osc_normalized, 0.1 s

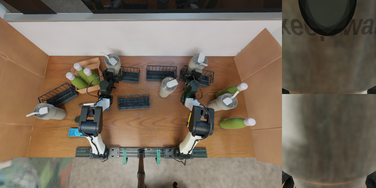R 561 -368 152, 95 -31 -9, -31 -95 -2, 82. L 568 190 150, 97 -21 -9, -21 -98 1, 81. Camera 149 2 981, 27 0 -96, 0 -100 0

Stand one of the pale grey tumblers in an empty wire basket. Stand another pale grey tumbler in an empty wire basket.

[-0.005, 0.002, -0.018, 0.000, 0.000, 0.000, 0.10, -0.004, 0.000, -0.016, 0.000, 0.000, 0.000, 0.11]
